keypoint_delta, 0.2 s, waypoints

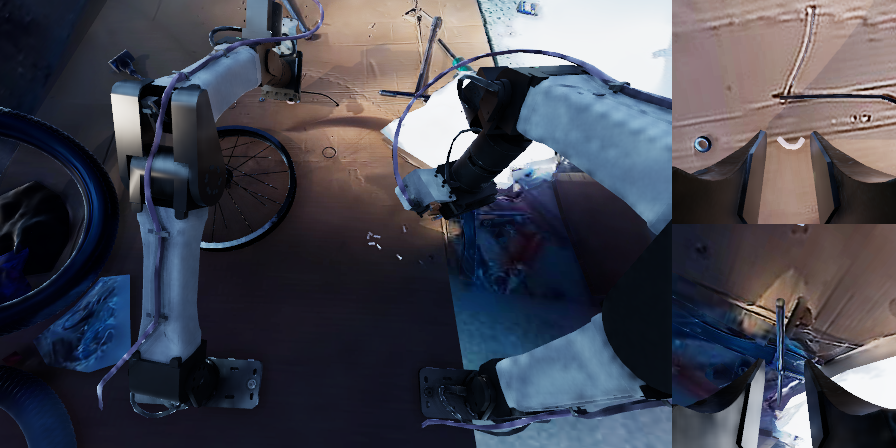R 213 494 250, -17 98 -8, -40 0 91, 32. L -123 540 568, 12 74 66, 98 0 -17, 35. Camera 559, -1 92 39, 100 1 0

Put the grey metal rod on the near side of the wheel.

R500500498498499502502500494 L501498499505500500496500501
